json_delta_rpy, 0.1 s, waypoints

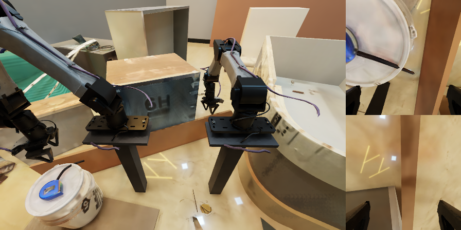R 418 -217 217, -19 -7 -98, -90 -38 20, 69. L -14 519 333, -6 -3 -100, 90 43 -7, 85. Camera -329 4 802, 77 3 -64, 3 -100 -1

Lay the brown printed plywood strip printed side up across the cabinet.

{"right": {"position": {"x": 2.5, "y": -1.1, "z": 1.7}, "rotation": {"roll": 0.0, "pitch": -0.2, "yaw": -0.1}, "grip": 0.75}, "left": {"position": {"x": 38.5, "y": 2.9, "z": -10.8}, "rotation": {"roll": -1.4, "pitch": 1.1, "yaw": 1.9}, "grip": 0.89}}
